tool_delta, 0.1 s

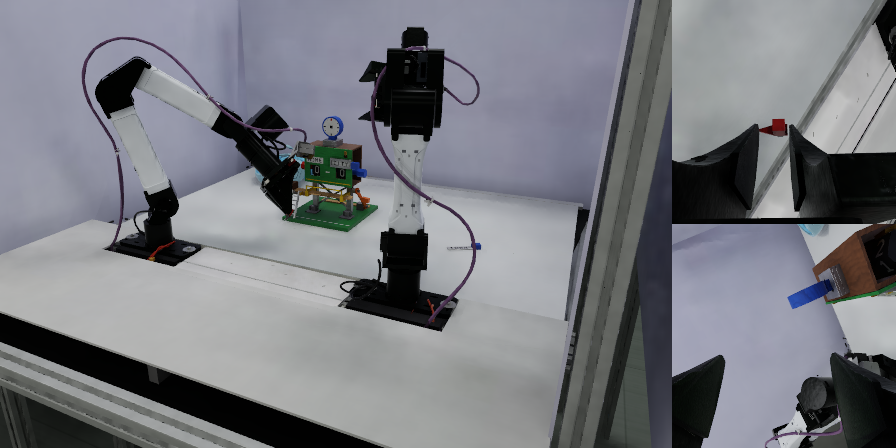R 72 182 1323, -35 40 85, -2 90 -44, 90. L -109 419 1201, 69 69 -23, 20 -49 -85, 25. Camera 513, 0 36 93, 100 0 0

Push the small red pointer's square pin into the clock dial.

R500500500500500500501 L541507485494522544475
